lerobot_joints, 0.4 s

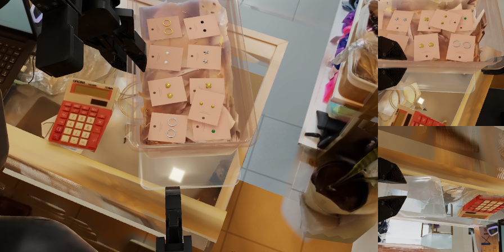R joints 67 -26 27 -140 95 31 2, 203 -158 47, 88 7 -47, 47 3 88, 20. L joints -72 23 -68 -103 -15 -11 -85, 389 -92 198, 3 -37 -93, -8 93 -37, 12. Camera 18 -186 731, 43 0 -90, 3 -100 1
{"right_j1.pos": 67.0, "right_j2.pos": -25.7, "right_j3.pos": 26.8, "right_j4.pos": -140.5, "right_j5.pos": 94.9, "right_j6.pos": 31.5, "right_j7.pos": 2.3, "right_grip.pos": 19, "left_j1.pos": -72.1, "left_j2.pos": 23.4, "left_j3.pos": -68.1, "left_j4.pos": -103.1, "left_j5.pos": -14.7, "left_j6.pos": -11.4, "left_j7.pos": -85.3, "left_grip.pos": 11}

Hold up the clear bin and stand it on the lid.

{"right_j1.pos": 78.6, "right_j2.pos": -30.2, "right_j3.pos": 23.6, "right_j4.pos": -154.1, "right_j5.pos": 97.3, "right_j6.pos": 35.4, "right_j7.pos": 4.6, "right_grip.pos": 18, "left_j1.pos": -72.1, "left_j2.pos": 23.4, "left_j3.pos": -68.1, "left_j4.pos": -103.1, "left_j5.pos": -14.7, "left_j6.pos": -11.4, "left_j7.pos": -85.3, "left_grip.pos": 0}
